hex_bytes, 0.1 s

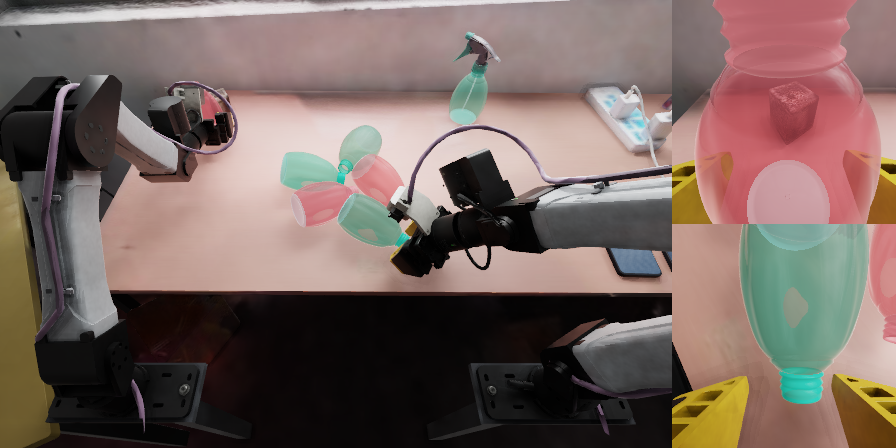R 118 512 325, -53 79 31, 51 1 86, 61. L -323 498 688, 0 24 97, 100 0 0, 80. Camera 545, -1 81 59, 100 1 0

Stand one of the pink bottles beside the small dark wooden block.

8008008007F98107FD5D17FD802807800800800337
